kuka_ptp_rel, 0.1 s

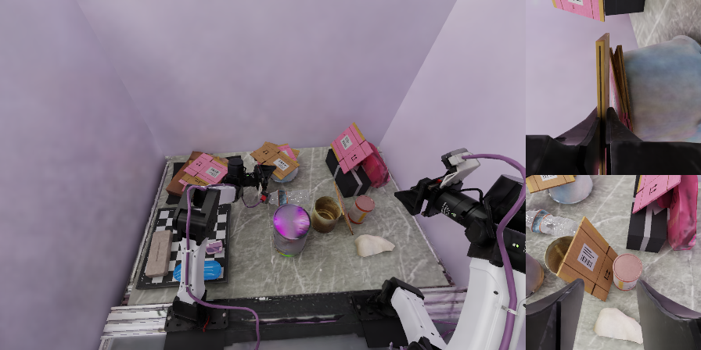R joints -31 46 73 -55 -44 -21, 220 -313 347, 90 26 -34, 28 -96 0, 48. L joints -16 129 77 33 58 107, 510 19 124, 24 -96 -16, 0 16 -99, 5. Camera -82 72 826, 63 -1 -78, -5 -100 -3

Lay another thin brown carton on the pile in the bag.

R: GRIP(47.7)
L: PTP_REL {A1 0.02, A2 0.04, A3 0.10, A4 -0.08, A5 0.21, A6 -0.11}
L: GRIP(0.0)
